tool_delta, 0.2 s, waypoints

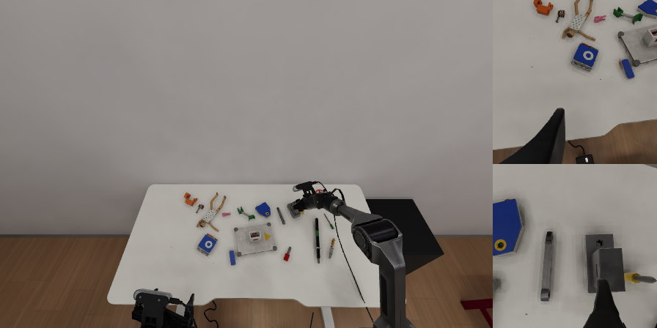R 244 897 550, -15 88 46, 95 -1 33, 41. L -215 706 135, 9 67 74, 99 1 -13, 100. Camera 1019, -1 75 67, 100 2 0

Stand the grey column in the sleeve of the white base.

R504498505500502501499
